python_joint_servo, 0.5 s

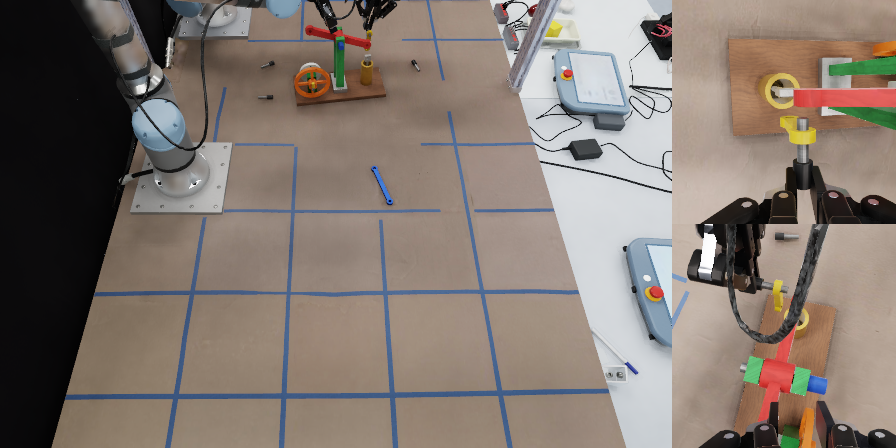R joints 114 -94 114 -129 -89 3, 421 -33 250, 28 17 -95, 35 -93 -6, 31. L joints -105 -114 -82 -86 84 -293, 533 67 181, -22 -5 -97, -96 -13 23, 13. Camera 426 -1138 1018, 0 51 -86, 100 -1 0
right.servo_j([1.996, -1.641, 1.983, -2.257, -1.547, 0.055])
right.gripper.move(0.031)
left.servo_j([-1.835, -1.982, -1.435, -1.496, 1.473, -5.110])
left.gripper.move(0.013)

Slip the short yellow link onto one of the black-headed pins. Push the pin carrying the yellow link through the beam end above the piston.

right.servo_j([2.149, -1.614, 1.944, -2.215, -1.729, 0.390])
right.gripper.move(0.030)
left.servo_j([-1.829, -1.978, -1.438, -1.519, 1.452, -5.099])
left.gripper.move(0.000)
